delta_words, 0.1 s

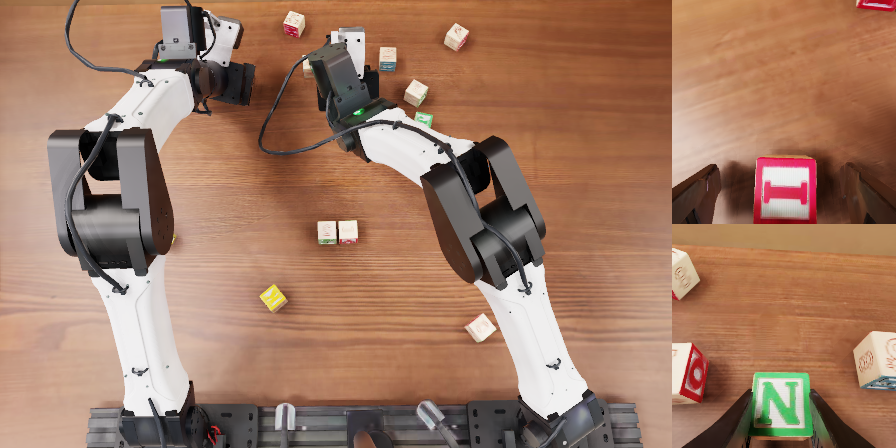R 14 761 526, 2 57 82, 100 -5 1, 29. L -197 769 523, 17 80 58, 96 0 -27, 74. Camera 787, -1 95 30, 100 1 0

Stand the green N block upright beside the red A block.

R right 20 up 63 near 30 tipnear 4 ccw 5 tipright 11 close 29 L right 0 open 1
